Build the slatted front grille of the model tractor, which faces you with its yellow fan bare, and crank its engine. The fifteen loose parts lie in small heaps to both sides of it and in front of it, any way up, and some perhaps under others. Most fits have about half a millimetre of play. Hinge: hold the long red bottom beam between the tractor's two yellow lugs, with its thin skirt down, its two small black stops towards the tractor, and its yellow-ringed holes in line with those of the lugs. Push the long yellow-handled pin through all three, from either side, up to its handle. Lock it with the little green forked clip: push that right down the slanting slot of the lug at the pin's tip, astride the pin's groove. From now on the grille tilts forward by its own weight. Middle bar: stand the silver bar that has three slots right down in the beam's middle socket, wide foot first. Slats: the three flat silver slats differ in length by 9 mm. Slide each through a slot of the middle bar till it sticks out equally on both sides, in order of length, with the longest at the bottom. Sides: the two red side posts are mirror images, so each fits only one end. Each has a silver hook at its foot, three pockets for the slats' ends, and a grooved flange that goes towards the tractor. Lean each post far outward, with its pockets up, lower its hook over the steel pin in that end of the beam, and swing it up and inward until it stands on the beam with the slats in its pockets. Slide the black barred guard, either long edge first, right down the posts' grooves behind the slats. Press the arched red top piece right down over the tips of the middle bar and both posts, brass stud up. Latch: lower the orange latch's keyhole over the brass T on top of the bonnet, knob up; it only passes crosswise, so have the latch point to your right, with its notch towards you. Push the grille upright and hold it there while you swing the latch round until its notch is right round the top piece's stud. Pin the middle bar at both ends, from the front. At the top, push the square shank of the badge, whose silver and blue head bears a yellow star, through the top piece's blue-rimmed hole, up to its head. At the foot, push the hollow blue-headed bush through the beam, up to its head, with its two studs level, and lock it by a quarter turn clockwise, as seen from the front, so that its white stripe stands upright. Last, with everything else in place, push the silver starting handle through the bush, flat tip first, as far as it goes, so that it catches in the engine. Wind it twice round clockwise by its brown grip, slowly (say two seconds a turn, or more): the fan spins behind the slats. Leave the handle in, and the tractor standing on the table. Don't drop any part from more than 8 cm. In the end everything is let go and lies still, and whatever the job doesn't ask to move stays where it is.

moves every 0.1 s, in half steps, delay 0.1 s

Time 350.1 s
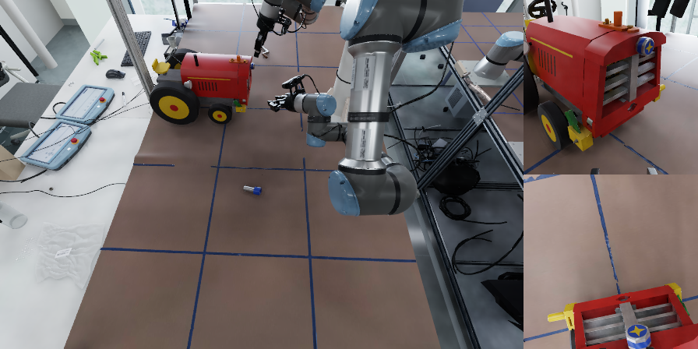C556 R492677534471596494467484407038 L507706480442553562575504566044

R559500605432596499500 L480562301460486464500
R559504607430598495500 L482562301460484460500
R559504607427596492500 L482560299462478458500
R559504607425596488500 L482560299464474458500
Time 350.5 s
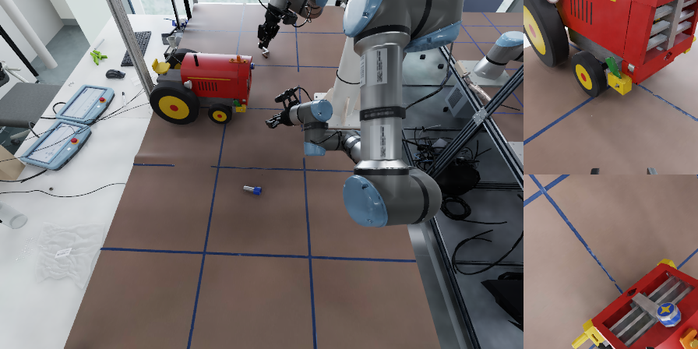C556 R499677547466592479434461436038 L504714457449570549572504570044

R559504607423594482500 L482560299466468456500
R559504605423592478500 L482560299466464456500
R559504605421590474500 L482560299470460453500
R559504605420588470500 L484560299472456451500
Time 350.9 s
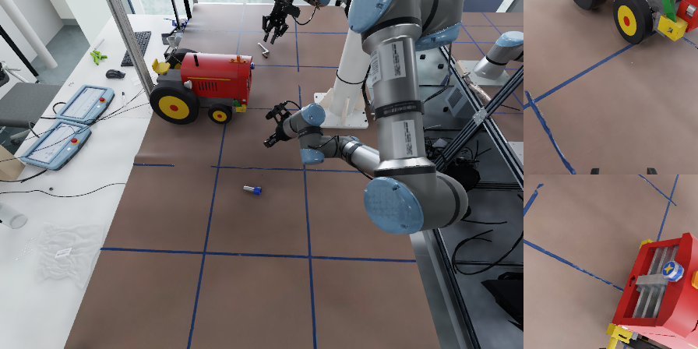C556 R505678560461585465414453481038 L502721433458585531563502578044

R559504605420586466500 L484560297474452451500
R559504605418582462500 L484560297476450451500
R559504605418580458500 L483570307478448453500
R559504605418578454500 L481580319482448455500
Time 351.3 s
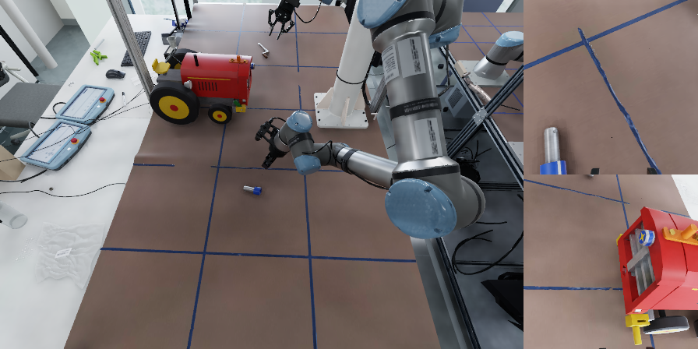C556 R512679573457577452410467527038 L499729409471595514547501588044

R551502592428566457500 L484586369486460467500
R544504578438554463500 L484588415491474478500
R531502555457536474500 L488568453495484488500
R520502533473522483500 L493546476498492494500
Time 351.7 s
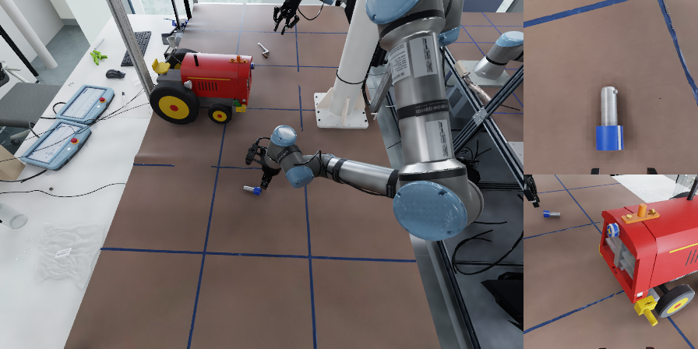C556 R518679583455568443418494557038 L497739394483598505532501595044

R511502519486512491500 L496526490
R506502510494506494500 L498514496
R504504504 L500508498
R502504502 L500504498
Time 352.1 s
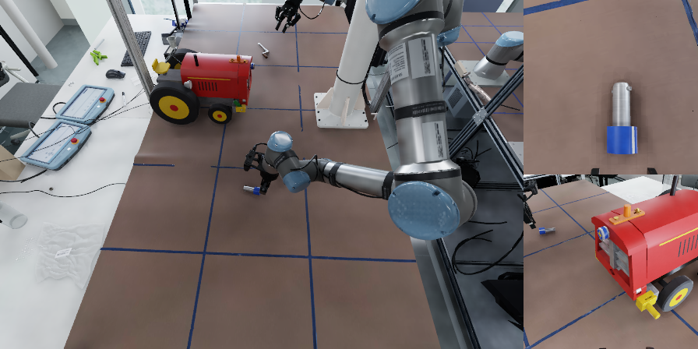C556 R519679585455566441421500561038 L497742393484599505531501595044

hold
hold
hold
hold
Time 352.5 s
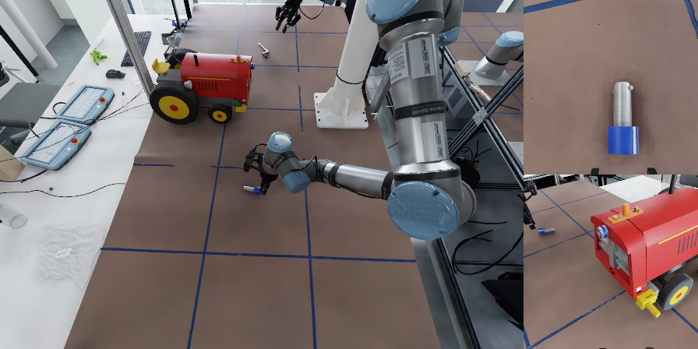C556 R519680585455567441421501561038 L497742393484599505531500595044

hold
L494500504
L488502507
L482504509
L476506507498500500500
L474508507
L474510507
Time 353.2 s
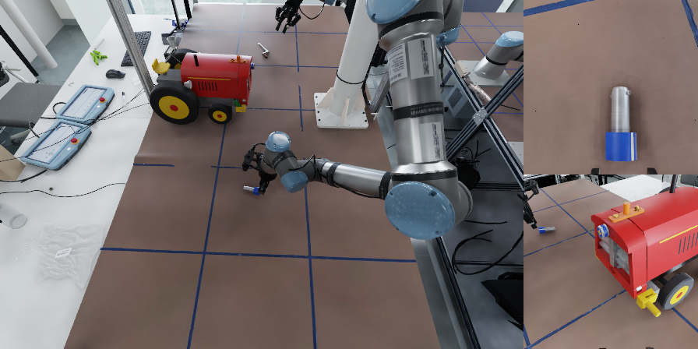C556 R519680585455567441421501561038 L495743394484599505531501595044

L476514505
L478518505498500500500
L482522503
L486524503
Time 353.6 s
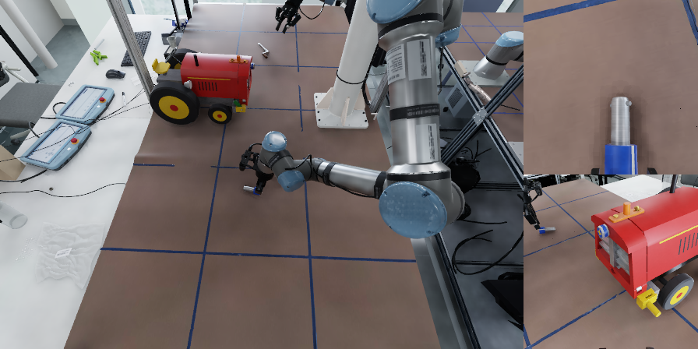C556 R519680585455567441421501561038 L492744395484599504531501595044

L488526501
L492526502
L492528502
L494528502
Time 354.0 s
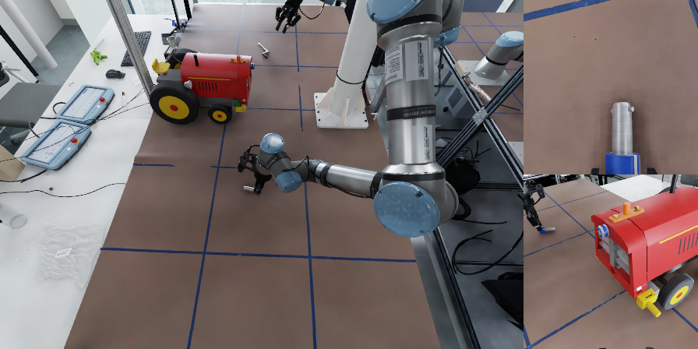C556 R519680585455567441421501561038 L491747395484599504531501595044

L494528500
L494528500
L496524500
L496520500
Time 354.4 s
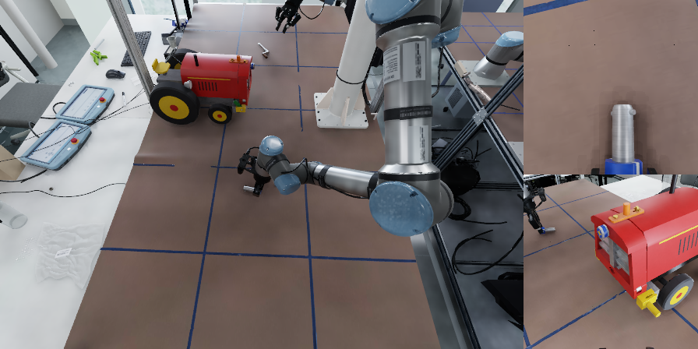C556 R519680585455567441421501561038 L490751395484599504531501595044

L498514500
L498510500
L498506500
hold
